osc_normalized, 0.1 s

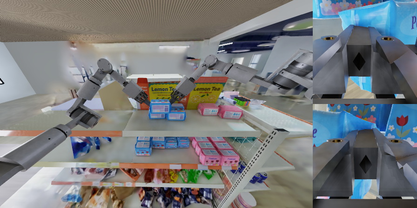R 692 -95 503, 15 57 -81, 13 -82 -55, 0. L 681 64 498, 8 -69 -72, -1 -72 69, 0. Base. Camera 96 -1 779, 90 2 -44, 1 -100 -1

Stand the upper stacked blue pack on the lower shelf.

[-0.039, 0.001, -0.001, 0.002, 0.013, -0.002, 1.00, -0.038, 0.001, -0.002, -0.023, 0.011, -0.012, 1.00, 0.000, 0.000, 0.000]
